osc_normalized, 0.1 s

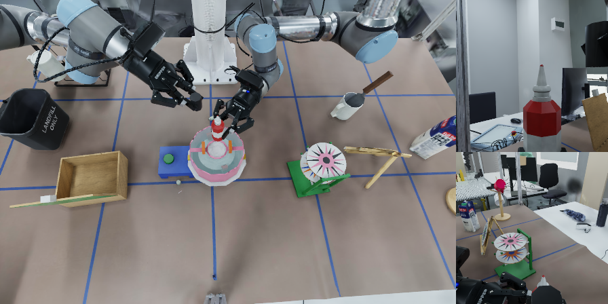R 498 -44 362, 42 77 -48, 87 -48 -2, 28. L 525 18 252, 78 -63 -3, -63 -78 -2, 36. Camera 852 -1 823, -41 6 -91, 6 100 4

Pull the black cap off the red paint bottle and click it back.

[0.012, 0.022, 0.009, 0.000, 0.000, 0.000, 0.99, 0.000, 0.000, 0.000, 0.000, 0.000, 0.000, 1.00]
